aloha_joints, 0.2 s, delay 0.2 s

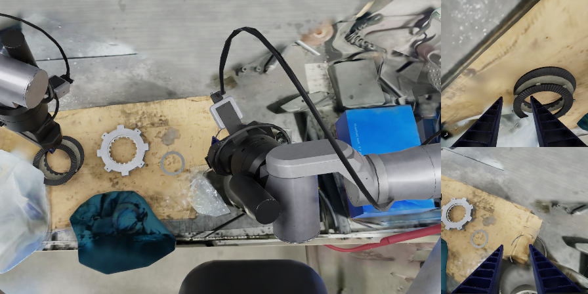R joints -97 -59 66 -132 -63 74 -18, 392 -6 144, 57 35 -74, 51 -86 0, 41. L joints 86 146 87 -74 103 83 100, 408 383 33, -9 10 -99, -52 -86 -4, 43. Camera 145 6 944, 27 -1 -96, -2 -100 0
[1.501, 2.550, 1.515, -1.294, 1.797, 1.456, 1.737, 0.42, -1.691, -1.025, 1.161, -2.297, -1.108, 1.285, -0.308, 0.40]

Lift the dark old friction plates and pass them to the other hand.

[1.513, 2.555, 1.512, -1.298, 1.793, 1.438, 1.733, 0.41, -1.691, -1.025, 1.161, -2.297, -1.108, 1.285, -0.308, 0.41]
